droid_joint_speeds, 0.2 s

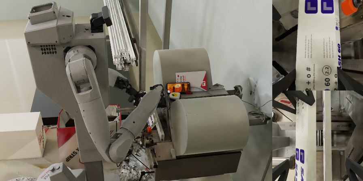R joints -15 -29 39 116 36 -49 85, 413 -2 181, 1 45 -89, 100 -1 1, 84. L joints -22 48 -26 -123 -40 7 15, 382 110 128, 66 -59 -47, -58 0 -81, 56. Camera 68 -1468 1340, 13 82 -56, 99 -15 0

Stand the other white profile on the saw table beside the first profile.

[0.06, 0.02, -0.01, -0.07, -0.01, 0.08, -0.08, 0.05, -0.01, -0.11, -0.12, 0.20, -0.55, -0.12, -0.66, 0.83]
